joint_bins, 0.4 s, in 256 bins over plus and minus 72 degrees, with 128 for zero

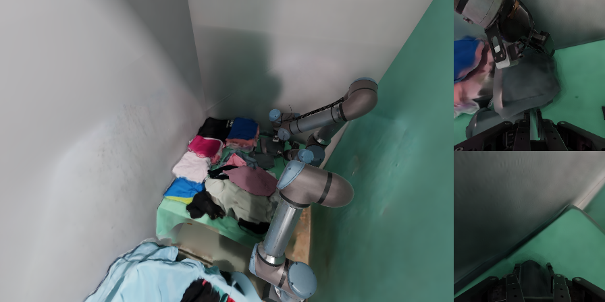R joints -96 -79 -144 -65 73 -56, 199 -571 42, -32 -25 -91, -79 60 11, 39. L joints -5 -60 109 -174 -64 -178, 190 -364 96, 40 -54 -74, -91 -15 -38, 12. Camera 233 546 1101, 24 -61 -75, -93 -36 0

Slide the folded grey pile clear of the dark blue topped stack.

128 128 128 127 129 130 44 129 130 126 127 127 127 34
